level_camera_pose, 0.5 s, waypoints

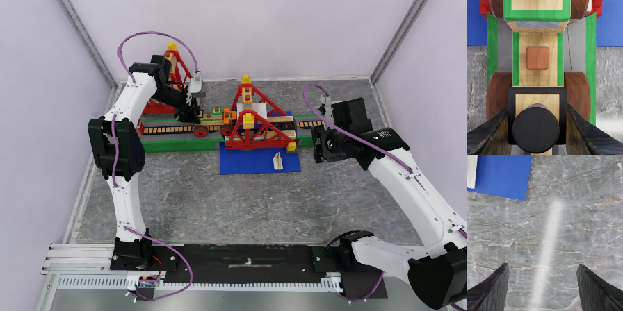R 242 667 378, -10 82 57, 99 0 16, 47. L -144 709 554, 76 64 1, 2 0 -100, 31. Camera 850, -3 87 49, 100 3 0
R560667345490582557599500516047 L464677389576564501502500400031

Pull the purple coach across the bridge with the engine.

L460677388575566501502499400018
